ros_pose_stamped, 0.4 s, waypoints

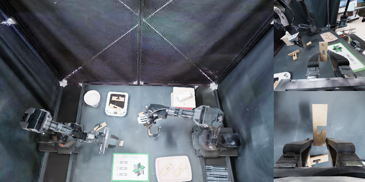R 95 -66 76, -18 4 -98, -23 97 8, 28. L -46 106 150, -14 -97 -19, -98 16 -10, 28. Camera -222 7 1257, 43 0 -90, 2 -100 1
right_pose: {position: {x: 0.0947, y: -0.0662, z: 0.0756}, orientation: {x: 0.120, y: -0.989, z: -0.029, w: 0.085}}
right_gripper: {position: 0.0281}
left_pose: {position: {x: -0.0459, y: 0.1060, z: 0.1496}, orientation: {x: 0.476, y: -0.609, z: 0.441, w: 0.456}}
left_gripper: {position: 0.0284}

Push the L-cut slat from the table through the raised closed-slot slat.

right_pose: {position: {x: 0.0778, y: -0.0678, z: 0.1013}, orientation: {x: -0.023, y: -0.983, z: -0.029, w: 0.180}}
right_gripper: {position: 0.0000}
left_pose: {position: {x: -0.0229, y: 0.0648, z: 0.1562}, orientation: {x: 0.461, y: -0.516, z: 0.503, w: 0.518}}
left_gripper: {position: 0.0000}
